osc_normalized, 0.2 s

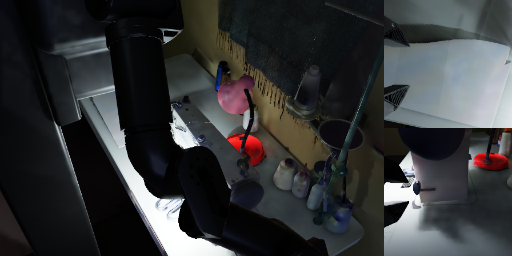R 142 -415 107, 7 79 -61, -2 -61 -79, 29. L 121 423 84, 15 -38 -91, -94 -35 -1, 60. Camera -218 -821 1006, 36 63 -69, 87 -49 0

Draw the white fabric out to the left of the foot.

[0.000, 0.000, 0.000, 0.000, 0.000, 0.000, 0.44, -0.003, 0.002, 0.006, 0.001, -0.002, -0.007, -0.21]
